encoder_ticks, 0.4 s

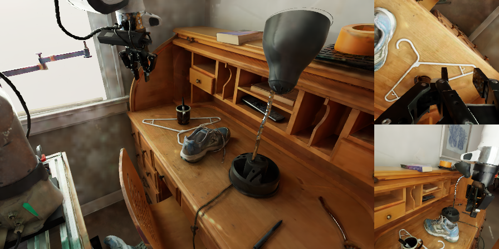R joints 15 -23 2 -147 7 131 -23, 415 144 309, 10 10 -99, -58 81 2, 34. Camera 152 -532 547, 48 70 -53, 83 -56 0
2224,1790,2067,380,2126,3538,1785,34

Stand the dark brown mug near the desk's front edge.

2246,1968,2054,508,2113,3564,1633,34
